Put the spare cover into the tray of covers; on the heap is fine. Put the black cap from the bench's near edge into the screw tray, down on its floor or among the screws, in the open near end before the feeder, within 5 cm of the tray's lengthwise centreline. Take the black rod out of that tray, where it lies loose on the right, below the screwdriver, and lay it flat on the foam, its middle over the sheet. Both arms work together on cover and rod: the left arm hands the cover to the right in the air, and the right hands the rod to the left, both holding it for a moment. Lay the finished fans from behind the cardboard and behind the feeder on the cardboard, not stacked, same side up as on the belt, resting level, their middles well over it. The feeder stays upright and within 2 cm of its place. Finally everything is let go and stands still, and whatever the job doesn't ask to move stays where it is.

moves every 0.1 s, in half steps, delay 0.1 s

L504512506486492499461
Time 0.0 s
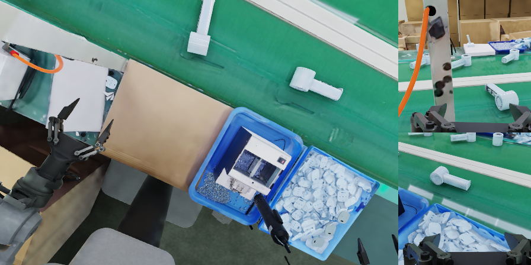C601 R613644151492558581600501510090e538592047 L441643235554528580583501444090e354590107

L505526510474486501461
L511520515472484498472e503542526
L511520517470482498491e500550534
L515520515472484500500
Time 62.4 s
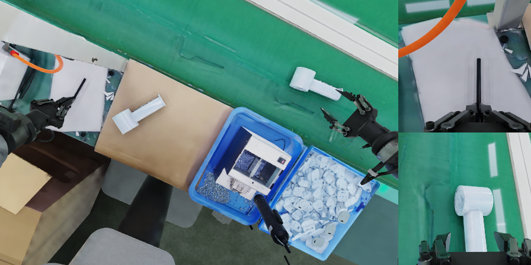C601 R590673238469581550540463584063e589574118 L407686239524590536584499446005e328554201

R510500509502494494500 L492514500
R508500508502496494500 L492514502
R504498506 L494510500
R500498504 L498506498
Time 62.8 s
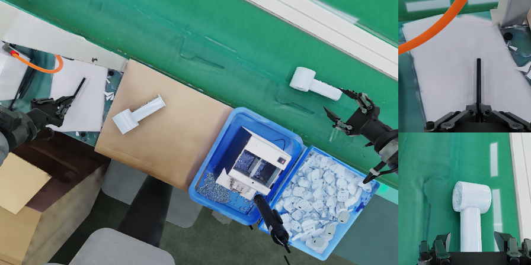C601 R592673239471581550536461585063e589575119 L406688240524590536584499446005e329554202

R500498504 L498504496
R500498504 L498504496
R500498504 L498504496
L498504498
L498504498
L498502498
hold
L498502498
L498502498
L498502498
hold
R487522515496500502500 L498502498500502502519
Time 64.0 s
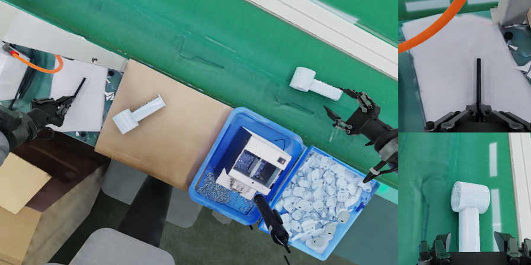C601 R592673239471581550535460585063e589575120 L406688240524590536584499446005e329555202

R476546531492500504500 L498502498500500502519
R470546530492500506500 L500502500500500500514
R473542525492500504500 L503474486498496500500
R481542521494502502500 L503446474494490502500
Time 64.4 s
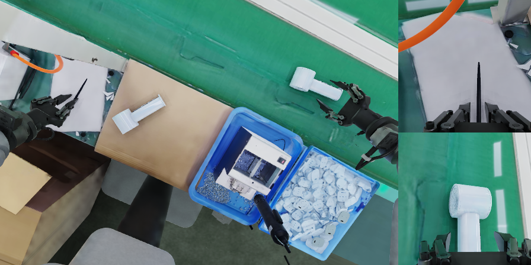C601 R589679244469583547536464586063e588578127 L405688239523591535584500446022e328554202

R483532515 L507450480496492500500
R485532511 L512476467494486502500
R487534513 L505496440488476505500
R488524507 L516502425484474503500
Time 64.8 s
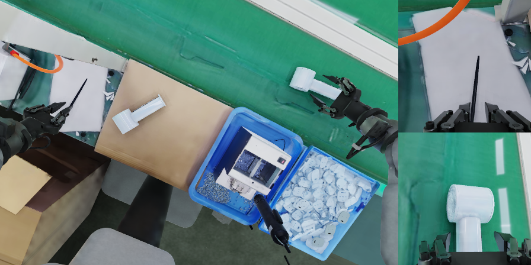C601 R587685248470583546537466586063e587581132 L404682234518592534588500453022e327551198

R492512502 L514504423484474503500
L512502431486476503500
L511502439488480503500
R498502498 L509502452490484501500
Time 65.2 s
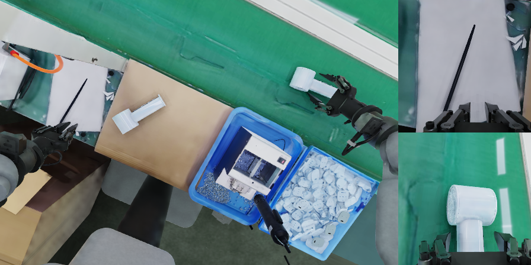C601 R586687249469583546537466586063e586583134 L406682219508596525596499474022e329555202

R498502496 L508500470494492500500
L503500478496492502500
L503502474494490502500
L505502474494492502500
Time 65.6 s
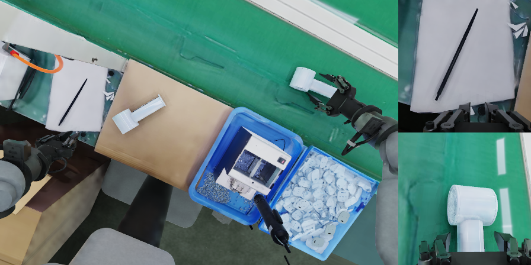C601 R585688249469583546537466586063e586583134 L407682213505597522598499481022e330557204

L503500480496494502500
L503500482496496500500
L503500482496496500500
L503500484496494502500
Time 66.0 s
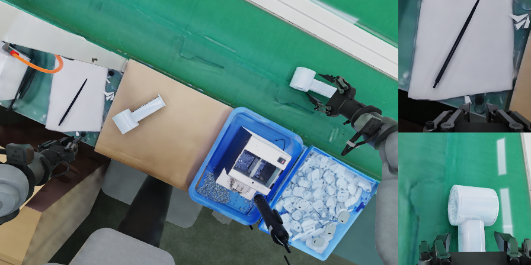C601 R585688249469583546537466586063e586583134 L407683209503598519599499486022e330559205

L503500484496494502500
L503500488
L502500492
L502500496
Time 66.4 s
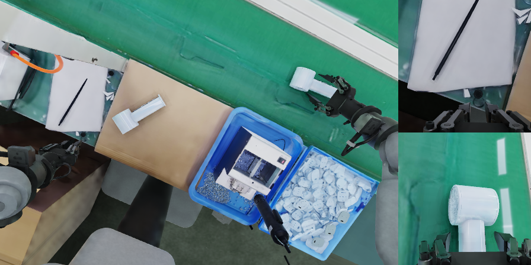C601 R585688248469583546537466586063e586583134 L408683207502599517599500489022e331560206

hold
hold
hold
R500500500500500500460 L504514508
R500500500500500500460 L507530520
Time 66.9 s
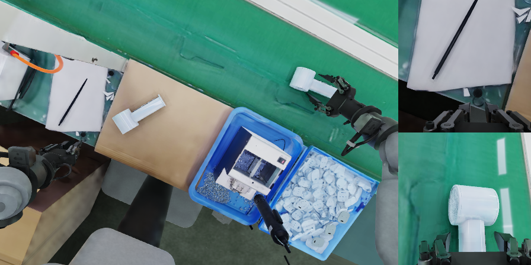C601 R585688248469583546537466586058e586583134 L408683207502599517599500489022e331560207

R500500500500500500460 L505532522
R500500502500500500465 L501524518
R500500502500500500465 L502516508
R500500500500500500465 L500512504
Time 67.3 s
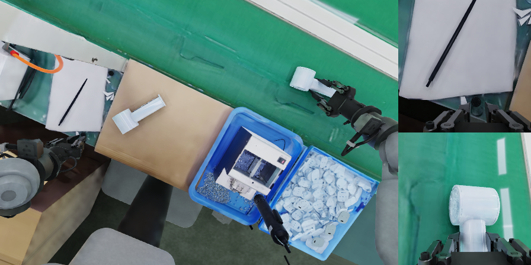C601 R585688248469583546537466586035e586583134 L409688209502599517599500489022e333564209

R500482500 L500510500
R500470500 L498506500
R502462506 L500504500
R502464508 L500504500
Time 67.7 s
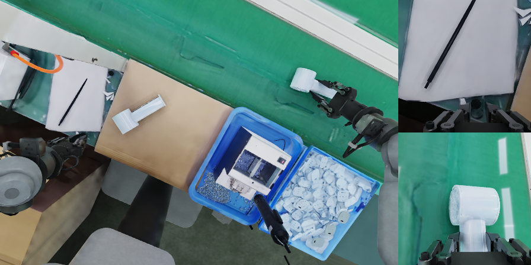C601 R585685248469584545537467587035e586581133 L409690210502599517599500489022e333565210

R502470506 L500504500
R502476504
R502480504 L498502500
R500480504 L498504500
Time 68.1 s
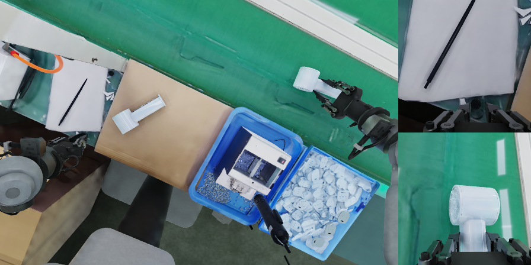C601 R585681248469584545537467587035e587580132 L409690210502599517599500489022e334565210

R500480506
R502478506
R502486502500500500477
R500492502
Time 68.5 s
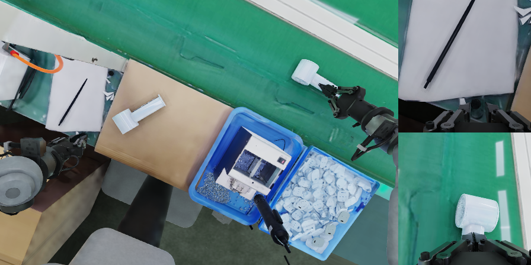C601 R585678248469584545537467587002e588579131 L409690210502599517599500489022e334565210

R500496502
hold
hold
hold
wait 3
